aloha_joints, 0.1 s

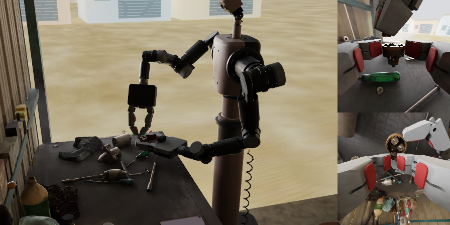R joints -38 109 -144 61 39 -83 -14, 482 -16 114, 12 39 -91, -95 31 1, 16. L joints -75 -109 108 -75 -105 28 132, 471 -41 79, 71 -70 -6, -70 -72 1, 26. Torso joints 135. Base. Camera 469 1687 856, -8 -94 -34, -100 8 0
[-1.310, -1.911, 1.877, -1.306, -1.829, 0.492, 2.301, 0.25, -0.655, 1.900, -2.508, 1.071, 0.673, -1.444, -0.240, 0.15, 0.135, 0.000, 0.000, 0.000]

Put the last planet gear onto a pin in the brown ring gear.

[-1.308, -1.906, 1.881, -1.316, -1.832, 0.488, 2.297, 0.02, -0.655, 1.900, -2.508, 1.071, 0.673, -1.444, -0.240, 0.15, 0.135, 0.000, 0.000, 0.000]
